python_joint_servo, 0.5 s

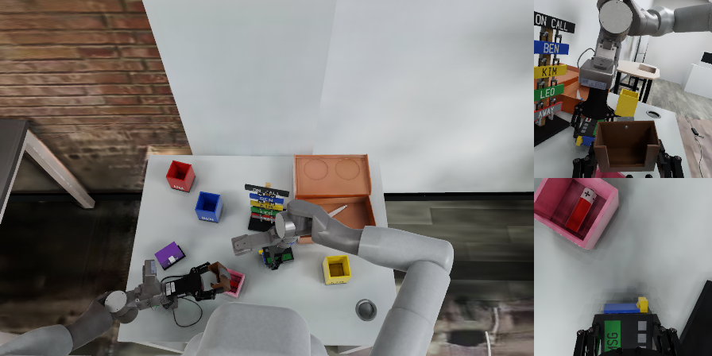R joints 80 32 -101 -100 27 46 51, 347 -25 26, -7 23 -97, 97 23 -2, 56. L joints -9 79 66 -110 -67 -40 -42, 253 116 130, 26 -96 6, -94 -24 26, 63. Camera 15 -21 1214, 45 1 -89, 2 -100 0
right.servo_j([1.390, 0.555, -1.766, -1.741, 0.468, 0.794, 0.895])
right.gripper.move(0.056)
left.servo_j([-0.149, 1.375, 1.153, -1.920, -1.165, -0.692, -0.735])
left.gripper.move(0.063)

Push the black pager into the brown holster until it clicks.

right.servo_j([1.394, 0.704, -1.557, -1.904, 0.673, 0.783, 0.885])
right.gripper.move(0.014)
left.gripper.move(0.023)
